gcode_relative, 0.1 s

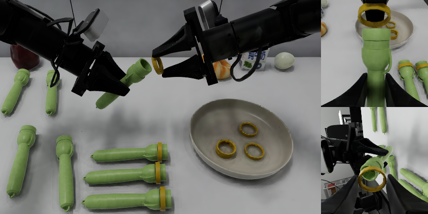R 399 -21 175, 0 92 -39, -4 -39 -92, 37. L 400 58 122, -5 -81 -58, -100 5 2, 20. Camera 10 -10 429, 73 -1 -68, 0 -100 1

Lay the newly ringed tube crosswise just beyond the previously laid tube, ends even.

T1 G91 G1 X0.0 Y0.0 Z0.0 A0.0 B0.0 C0.0 S24.3
T2 G91 G1 X0.0 Y0.0 Z0.0 A0.0 B0.0 C0.0 S5.9
